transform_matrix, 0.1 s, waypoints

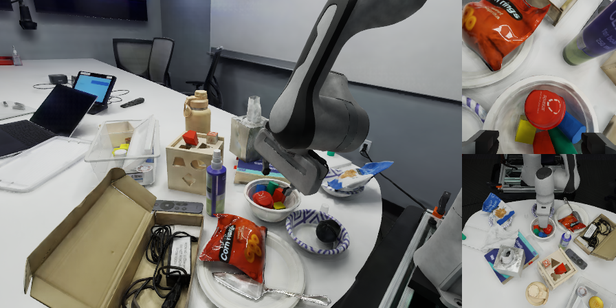R 379 87 119, 22 9 -97, 96 -16 21, 67. Camera 81 568 459, 62 -64 -44, -70 -71 6
matrix: 0.140 0.965 0.222 0.379 0.983 -0.163 0.085 0.087 0.118 0.207 -0.971 0.119; gripper: 0.067

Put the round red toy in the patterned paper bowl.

matrix: 0.113 0.967 0.227 0.389 0.985 -0.138 0.101 0.094 0.129 0.213 -0.969 0.109; gripper: 0.068
